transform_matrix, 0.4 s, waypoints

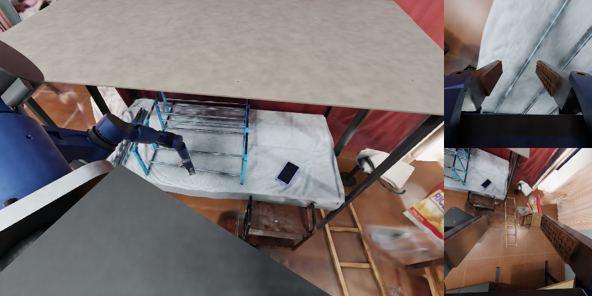R 285 -444 944, 54 0 -84, 47 -83 30, 75. L 468 515 102, 21 8 -97, 62 76 20, 53. Base. Head 31 52. Camera 14 31 1110, 52 32 -79, 52 -85 0
right matrix: 0.695 0.471 0.544 0.285 0.561 -0.828 0.000 -0.444 0.451 0.305 -0.839 0.944; gripper: 0.075
left matrix: -0.758 0.616 0.214 0.468 0.642 0.763 0.079 0.515 -0.114 0.197 -0.974 0.102; gripper: 0.053
base: 0.000 0.000 0.000
head: 0.547 0.910

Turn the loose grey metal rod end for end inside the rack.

right matrix: 0.695 0.469 0.545 0.285 0.560 -0.829 0.000 -0.444 0.451 0.305 -0.839 0.944
left matrix: -0.646 0.733 0.214 0.479 0.759 0.647 0.076 0.518 -0.082 0.212 -0.974 0.088; gripper: 0.046
head: 0.546 0.910
